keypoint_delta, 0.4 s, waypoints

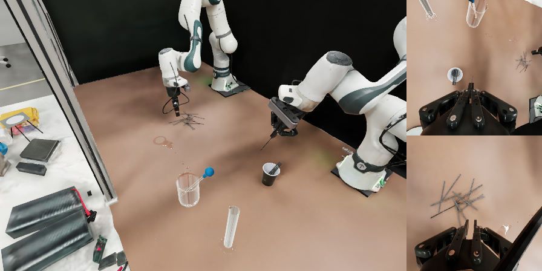R -153 703 1023, 11 98 -17, 18 -18 -97, 17. L 283 546 643, -28 95 17, -51 -30 81, 2. Camera 789, 0 65 76, 100 0 0

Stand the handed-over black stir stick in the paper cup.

R489522499487500512498504514 L513495494509508475506502482
